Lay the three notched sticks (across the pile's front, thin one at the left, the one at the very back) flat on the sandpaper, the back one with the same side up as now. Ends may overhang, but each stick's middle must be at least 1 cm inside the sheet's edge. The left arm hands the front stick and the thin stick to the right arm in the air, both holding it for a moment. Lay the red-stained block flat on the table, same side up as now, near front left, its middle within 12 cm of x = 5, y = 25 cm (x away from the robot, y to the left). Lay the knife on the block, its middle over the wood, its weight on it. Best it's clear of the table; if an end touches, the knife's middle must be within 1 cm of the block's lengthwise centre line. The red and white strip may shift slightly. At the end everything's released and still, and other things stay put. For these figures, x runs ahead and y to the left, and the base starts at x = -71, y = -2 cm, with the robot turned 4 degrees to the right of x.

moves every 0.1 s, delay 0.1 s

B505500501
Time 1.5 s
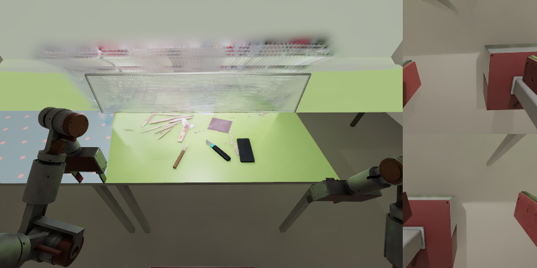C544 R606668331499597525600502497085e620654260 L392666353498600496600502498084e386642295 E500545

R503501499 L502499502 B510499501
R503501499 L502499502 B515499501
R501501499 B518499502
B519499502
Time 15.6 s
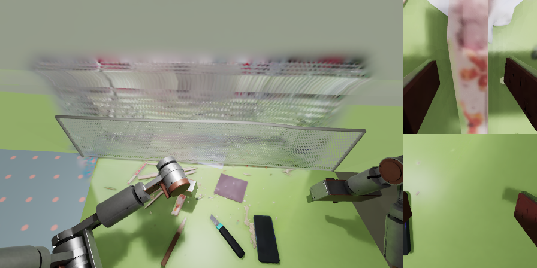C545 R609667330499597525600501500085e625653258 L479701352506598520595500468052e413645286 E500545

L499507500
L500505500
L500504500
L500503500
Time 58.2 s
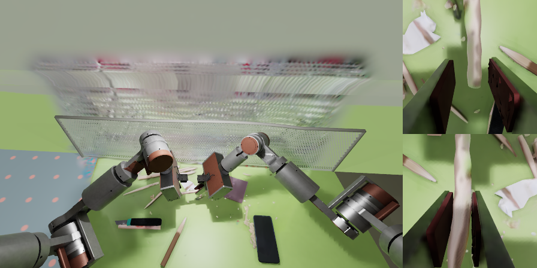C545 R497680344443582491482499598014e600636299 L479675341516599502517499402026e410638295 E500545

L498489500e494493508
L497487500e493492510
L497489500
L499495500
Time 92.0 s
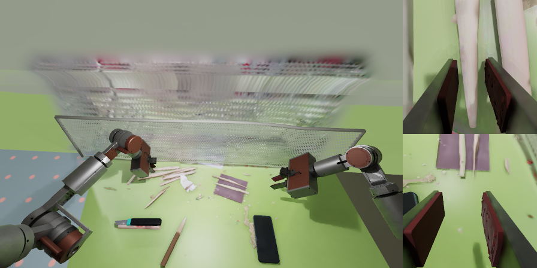C545 R573675351446582520534500594030e648642267 L440704386522596519511517402021e394636296 E500545

hold
L500500500501500500479
L500501500500500500479
L500501500500500500490
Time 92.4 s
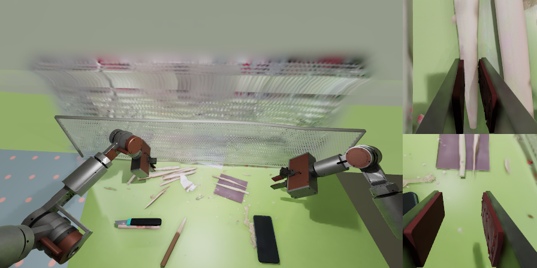C545 R573675351446582520534500594030e648642267 L440704386522596519511517402010e394637296 E500545

L500499500500500500490
L500500499500500500490
L500496500
L500492500
L500489500
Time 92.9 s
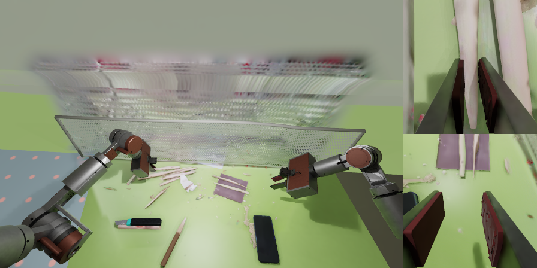C545 R573675351446582520534500594030e648642267 L440703386522596519510517402010e394637296 E500545

L500487500
L500489500
L500489500
L500487500
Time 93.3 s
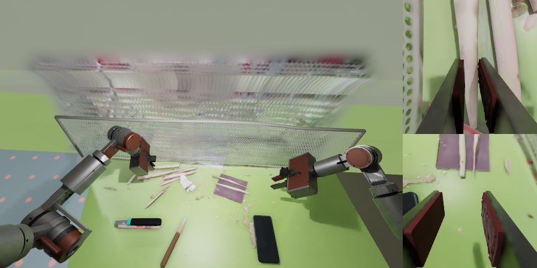C545 R573675351446582520534500594030e648642267 L440698386522596519510517402010e393636296 E500545

L500489500
L500489500
L500487500
L500489500
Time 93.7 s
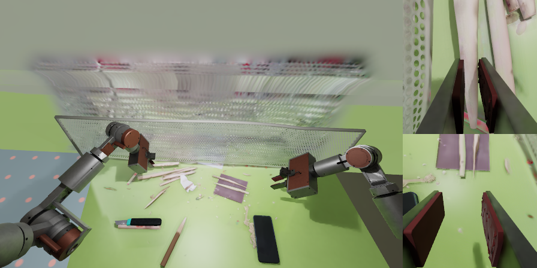C545 R573675351446582520534500594030e648642267 L440694386522596519510517402010e393635297 E500545

L500489500
L500487500
L500489500
L500495500
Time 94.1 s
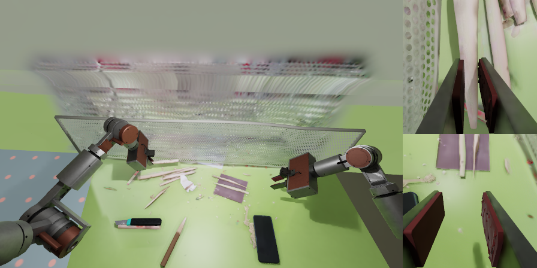C545 R573675351446582520534500594030e648642267 L440689386522596519510517402010e393634298 E500545

hold
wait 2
L513502498499502499490e506499502
L548507490498507499490e522498506
L588511479498513499490e541495509
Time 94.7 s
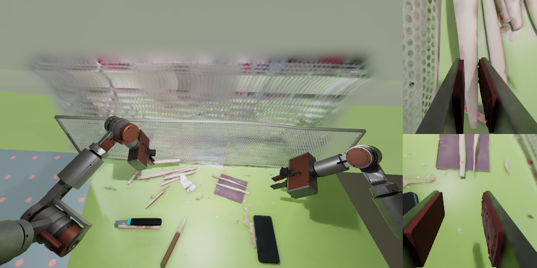C545 R573675351446582520534500594030e648642268 L448689384523596517506515401010e399633300 E500545

L616510468498517498490e556491510
L628504458499519499490e565486510
L625498453501519500490e568481507
L607494454502518501490e561479503
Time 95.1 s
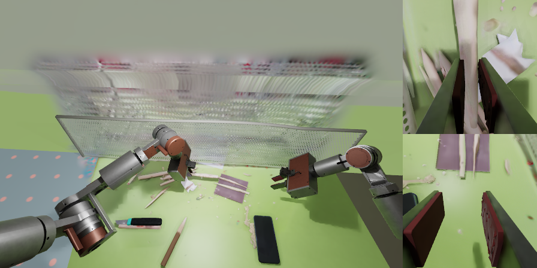C545 R574675351446582520534500594030e648642267 L500692368527596508480514403010e420628303 E500545

L581491462503514501491e548481501
L549493476503508500491e529488499
L518496492501503499491e511496499
L503499499
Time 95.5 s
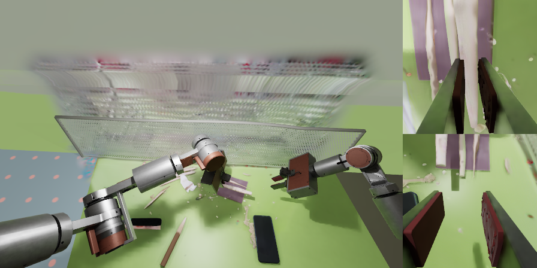C545 R574675351446582520534500594030e648642267 L524690357528596507467517407010e436623304 E500545

hold
hold
hold
L500506500
L500511501
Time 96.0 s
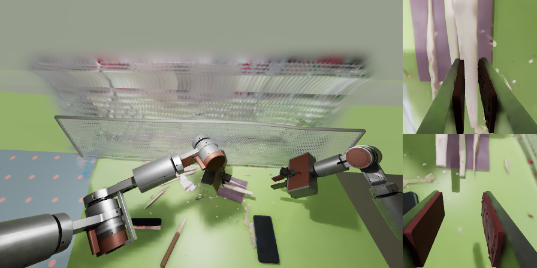C545 R573675351446582520534500594030e648642267 L524690358529596507467517407010e436623304 E500545

L501513501
L501513501
L500512501
L500512500500500501491
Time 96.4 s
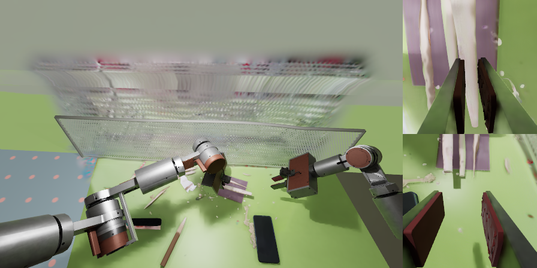C545 R573675351446582520534500594030e648642267 L524695358529596507467517407009e437623303 E500545

L500511500
L500511500
L500509500
L500507500
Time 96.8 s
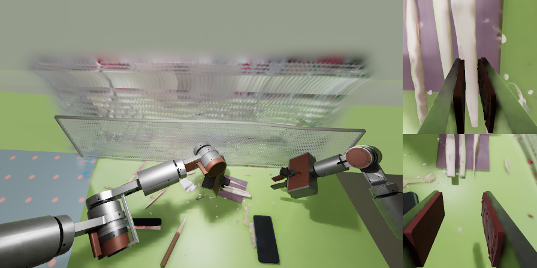C545 R573675351446582520534500594030e648642267 L524700358528596507467517407009e438623303 E500545

L501505500
L500504500
L500503500
L500502500
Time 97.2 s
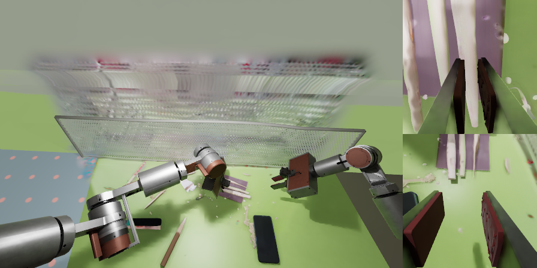C545 R573675351446582520534500594030e648642267 L524702359528596507467517407009e438624302 E500545

hold
hold
L500500500500501500514
L500500500500501500509
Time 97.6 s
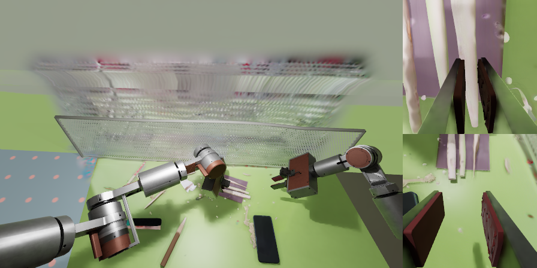C545 R573675351446582520534500594030e648642267 L524703359528596507466517407016e438624302 E500545

hold
hold
hold
hold
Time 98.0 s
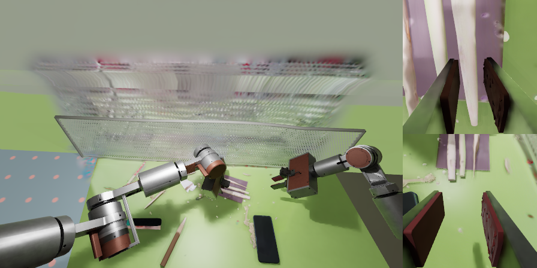C545 R573675351446582520534500594030e648642267 L524703358528596507466517407019e438624302 E500545

hold
L499496499
L498492499
L497489499
L497487500
L497489500
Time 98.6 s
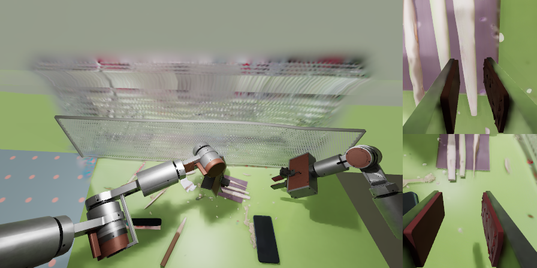C545 R573675351446582520534500594030e648642267 L523698358528596507466517408018e437624303 E500545

L498489499500500500511
L499487500500499500511
L500489500
L500495500
